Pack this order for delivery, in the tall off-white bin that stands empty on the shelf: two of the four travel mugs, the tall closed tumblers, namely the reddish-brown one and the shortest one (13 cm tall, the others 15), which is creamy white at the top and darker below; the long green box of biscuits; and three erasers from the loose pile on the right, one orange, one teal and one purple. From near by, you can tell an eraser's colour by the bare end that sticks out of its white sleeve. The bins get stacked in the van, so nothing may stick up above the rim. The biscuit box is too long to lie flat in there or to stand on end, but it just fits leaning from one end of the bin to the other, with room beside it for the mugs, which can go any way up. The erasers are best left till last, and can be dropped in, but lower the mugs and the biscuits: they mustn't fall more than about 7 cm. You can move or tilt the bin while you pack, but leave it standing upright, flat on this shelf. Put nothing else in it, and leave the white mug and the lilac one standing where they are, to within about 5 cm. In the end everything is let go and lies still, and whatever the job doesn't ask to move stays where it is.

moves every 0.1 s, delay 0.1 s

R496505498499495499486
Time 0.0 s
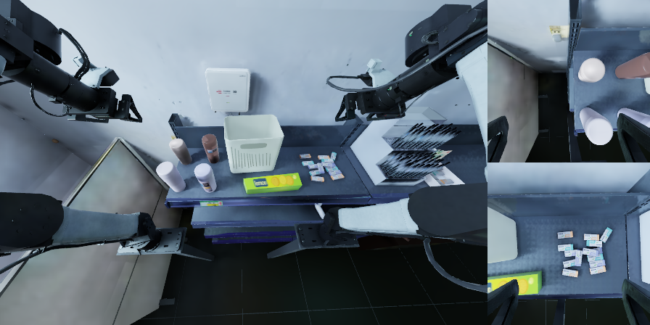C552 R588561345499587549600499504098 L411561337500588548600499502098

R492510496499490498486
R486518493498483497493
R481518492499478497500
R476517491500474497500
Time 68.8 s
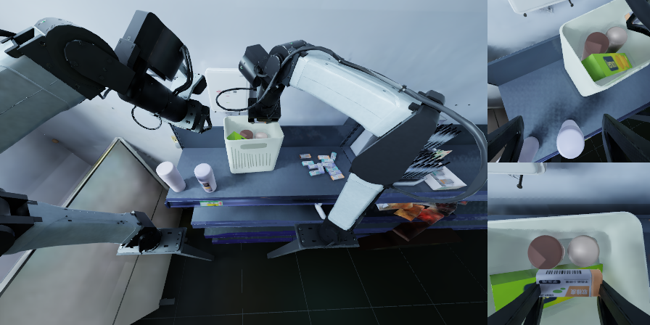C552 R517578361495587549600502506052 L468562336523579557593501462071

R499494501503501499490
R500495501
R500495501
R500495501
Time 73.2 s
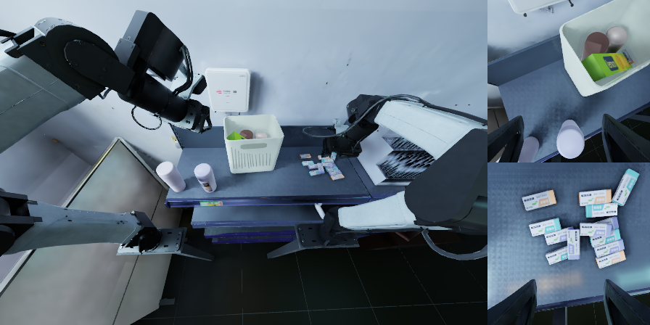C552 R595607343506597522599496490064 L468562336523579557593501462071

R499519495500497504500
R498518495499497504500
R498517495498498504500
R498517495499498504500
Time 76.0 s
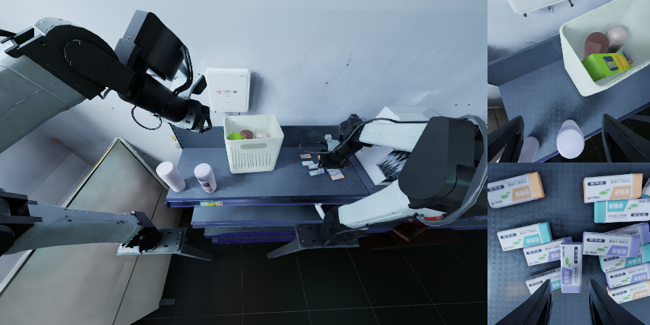C552 R597627345502598522600500493036 L468562336523579557593501462071

R501510501
R500510500
R500510500
R500510500
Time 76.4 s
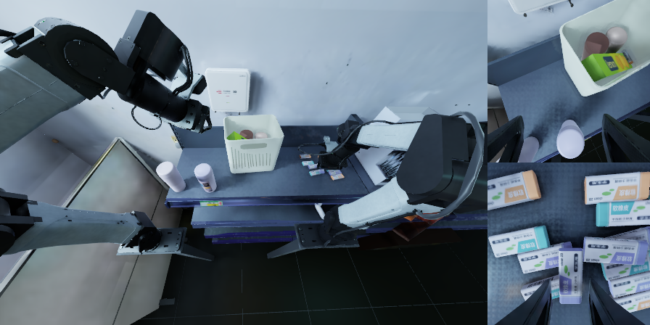C552 R597630346502598522600500493036 L468562336523579557593501462071

R501507500
R500504500
hold
hold
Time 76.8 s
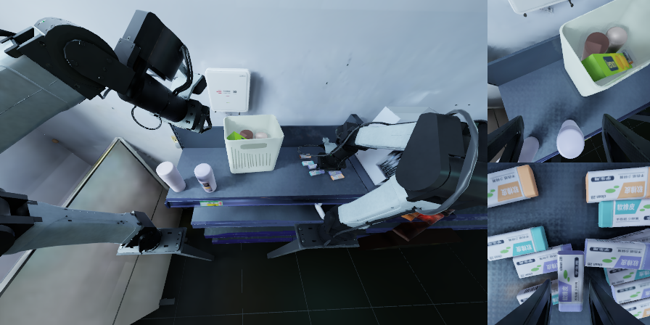C552 R597632346502598522600500493036 L468562336523579557593501462071

hold
R500501500500500500475
R500501500500500500475
R500500500500500500488
R500500500500500500492
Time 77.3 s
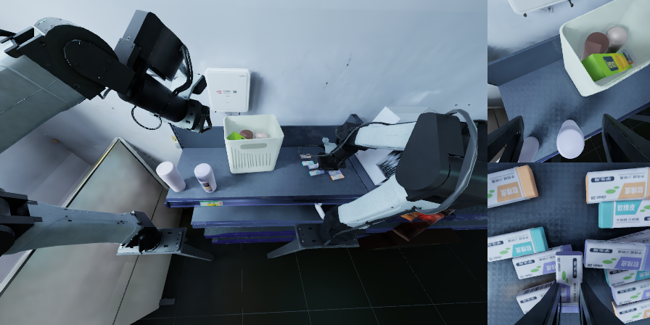C552 R597632346502598522600500493019 L468562336523579557593501462071

R500500500500500500492
R500500500500500500492
R502485505503500499490
R503469510505500498490
R499450512506500498490
R496434517510499498490
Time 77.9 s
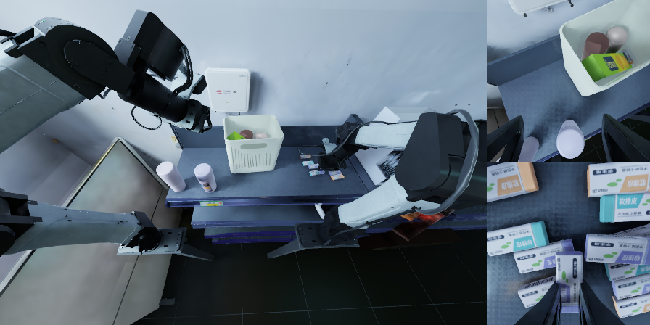C552 R596629344501598518600501493019 L468562336523579557593501462071

R488422519513501499490
R480419516513503500490
R472420513513505501490
R469422512513506502490
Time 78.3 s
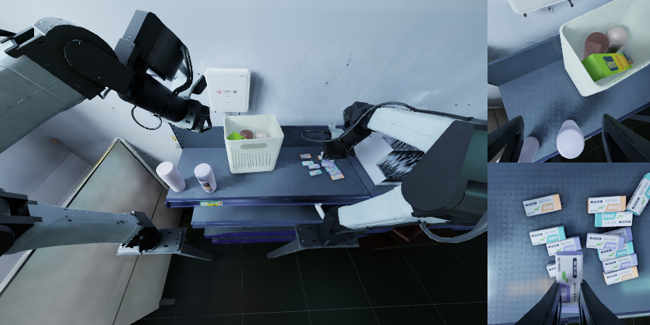C552 R591607348500597525600501493019 L468562336523579557593501462071

R463427511512505502490
R459430510512505503490
R459443509510504502490
R463454507508503502490
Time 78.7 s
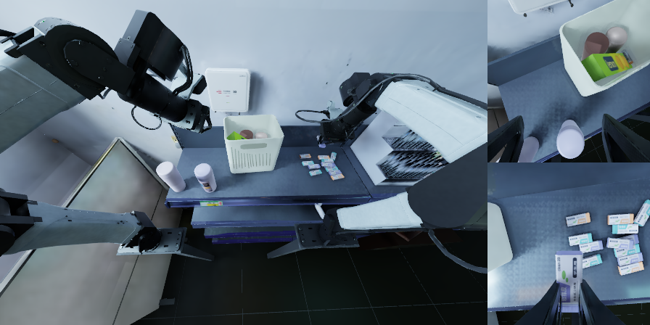C552 R576588350496594533600506495019 L468562336523579557593501462071

R466463506506503501490
R479475506504503500490
R478478506503502499490
R474477504503500499490
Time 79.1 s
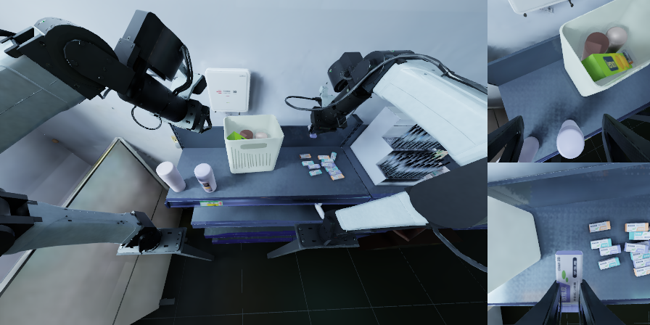C552 R566581351494594535600508496019 L468562336523579557593501462071

R465472506505498499490
R475476505505500499490
R475479505505500499490
R472481504504499498490
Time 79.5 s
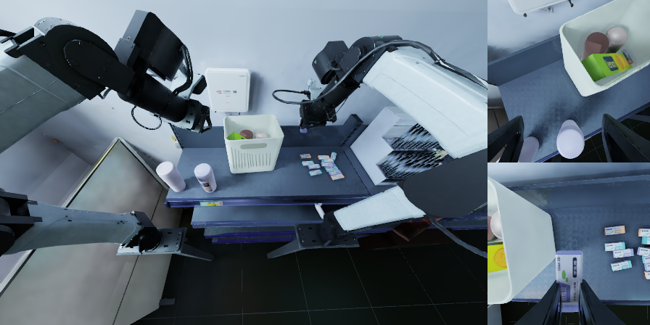C552 R555576352492593536600508502019 L468562336523579557593501462071

R463480505505497498490
R474483504505499499490
R474486506505501499490
R471487508506501498490
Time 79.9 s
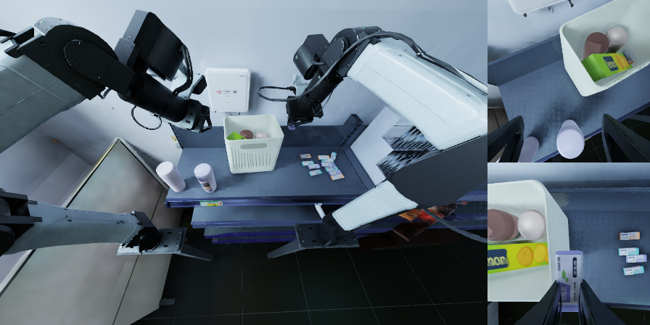C552 R544574354490593537599507508019 L468562336523579557593501462071

R462489510507500498490
R462494511508502497490
R466495513509504498490
R470495514510505498490
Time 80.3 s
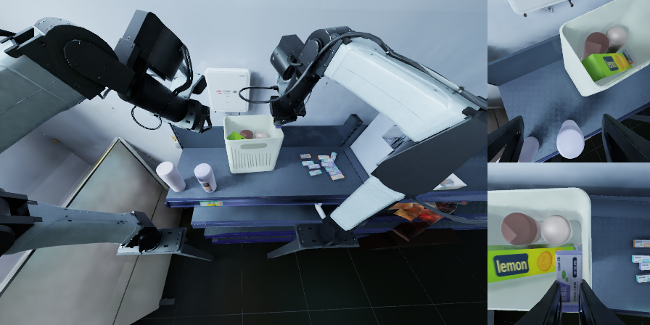C552 R530575356491592539599505512019 L468562336523579557593501462071

R479493512509505498490
R483492511508505499490
R486491511508505499490
R487491511508505500490
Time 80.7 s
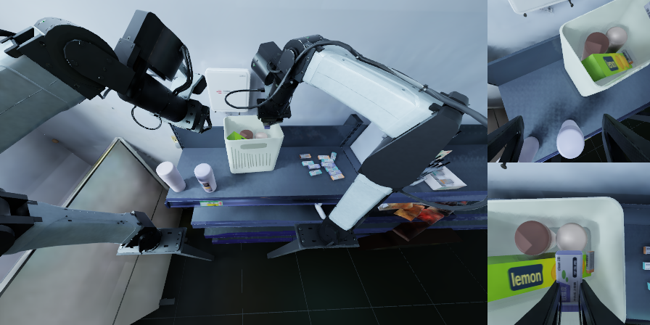C552 R523577358494590542599502511019 L468562336523579557593501462071

R488492509508504500490
R491491508508504500490
R492490507507504499490
R493492507506504499490
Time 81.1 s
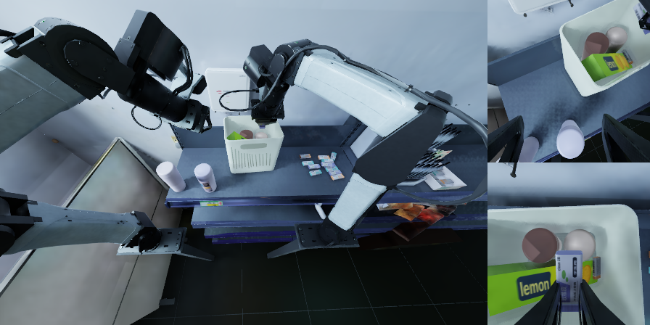C552 R519578359495589545600501509019 L468562336523579557593501462071

R492492508506503499490
R493491507506503500490
R494488506506503500490
R496487505506503501490
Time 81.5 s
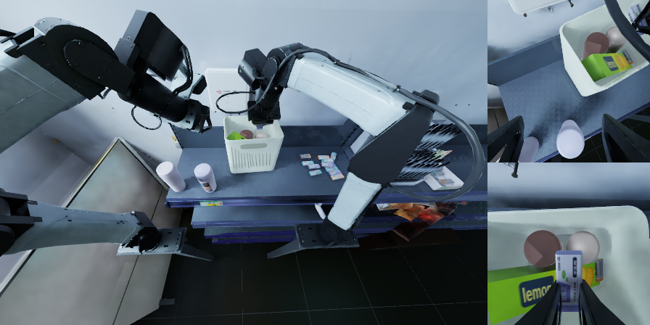C552 R517580360497589546600500508019 L468562336523579557593501462071

R498487505506502501490
R499488504505502501490
R499489504505502500490
R500489503505502500490
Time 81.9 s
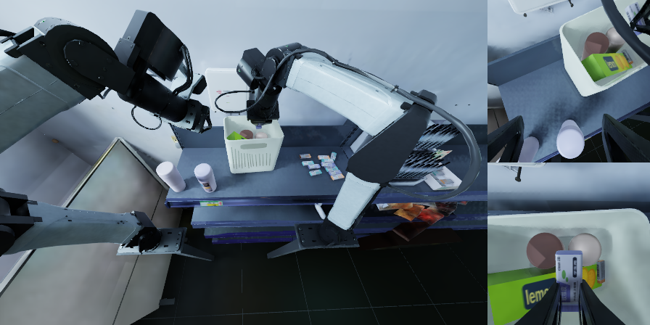C552 R517579360497588547600500507019 L468562336523579557593501462071

R500490503504501500490
R500492502503501500490
R500494501
R500498500
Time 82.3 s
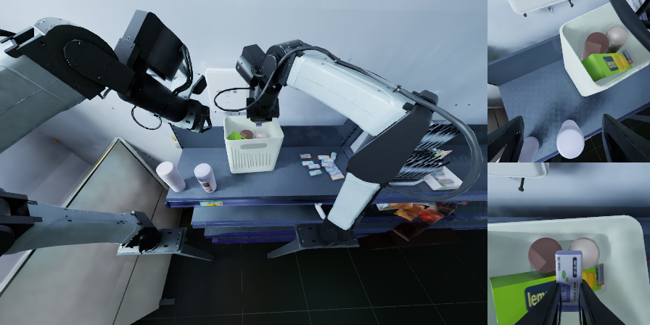C552 R517577361497586550600500506019 L468562336523579557593501462071

hold
hold
hold
R514497494498499500540
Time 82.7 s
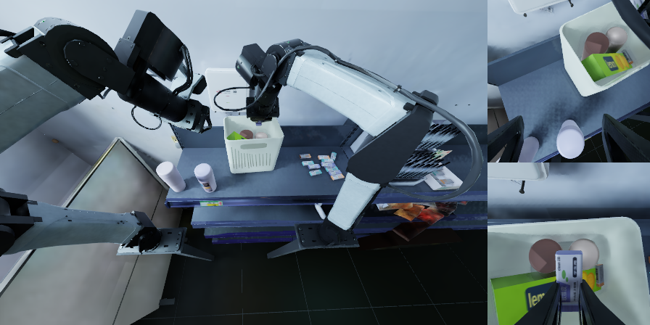C552 R517577361497586551600500506019 L468562336523579557593501462071

R528493489495499499540
R525493488495498499533
R532491486495497500511
R536493483494496500505
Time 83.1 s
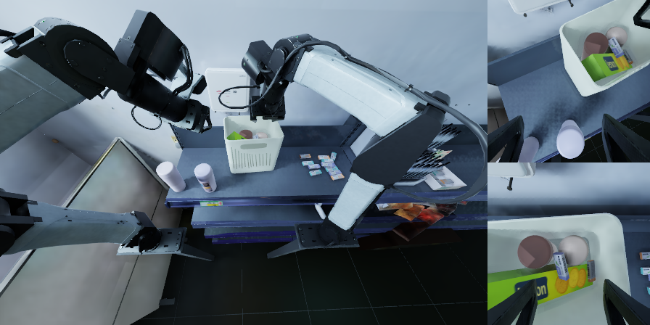C552 R522574360499587549600498506068 L468562336523579557593501462071

R544495479491496499500
R531496484493496500500
R529500483493494500500
R533506481492493500500
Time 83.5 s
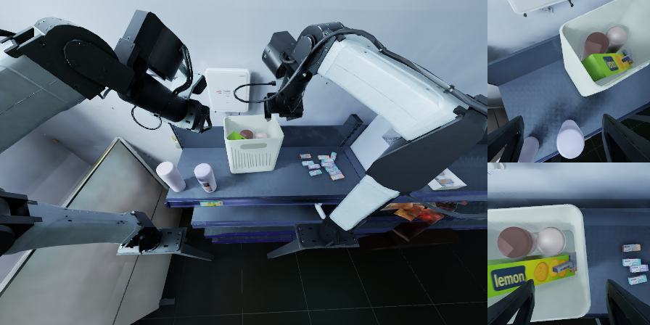C552 R534571357499589545600497506068 L468562336523579557593501462071

R542508478490494499500
R530504481493494500500
R527508481493493501500
R529515480492493501500
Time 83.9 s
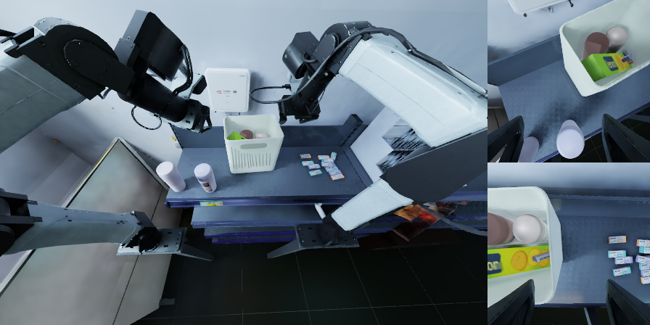C552 R545572353500592539600496509068 L468562336523579557593501462071

R537519480492493501500
R525513484494493501500
R522515485495492502500
R523522484495492502500
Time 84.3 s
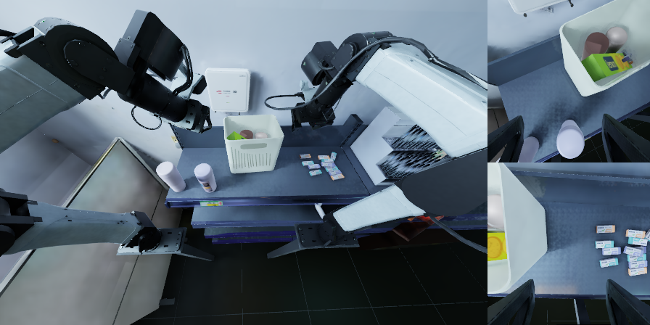C552 R556577349501594534599495511068 L468562336523579557593501462071

R530528482494492502500
R520520485495492502500
R517521486495492503500
R518527486496492503500
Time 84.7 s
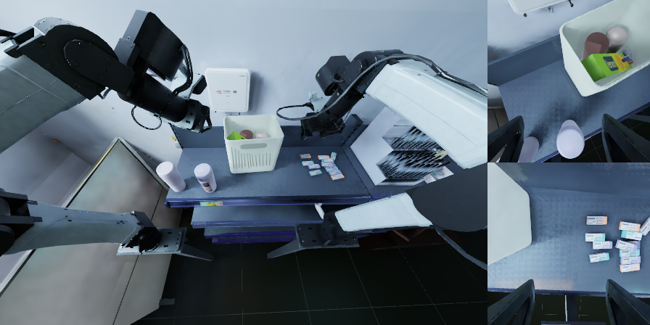C552 R566584346501595530599494514068 L468562336523579557593501462071

R524533484495492503500
R516524485496492503500
R515524486496492504500
R517528486497492504500
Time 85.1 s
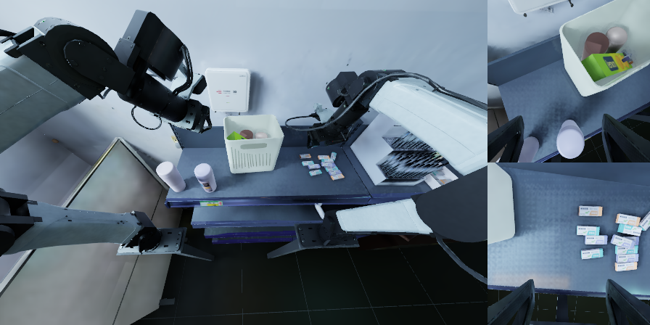C552 R574592344500596527598495517068 L468562336523579557593501462071

R522534484496492504500
R513526486496492504500
R511526488497492504500
R512529490498492504500
